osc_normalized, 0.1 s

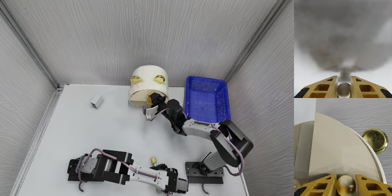R 336 -5 197, 71 69 -16, 24 -3 97, 21. L -1 -52 21, 41 11 -91, -28 96 -1, 14. Camera -103 18 930, 51 -1 -86, 2 -100 3

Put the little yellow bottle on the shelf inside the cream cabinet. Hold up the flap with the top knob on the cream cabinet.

[-0.010, -0.004, 0.014, 0.004, 0.116, -0.007, 0.68, 0.030, 0.014, 0.038, -0.028, -0.002, 0.000, 0.84]
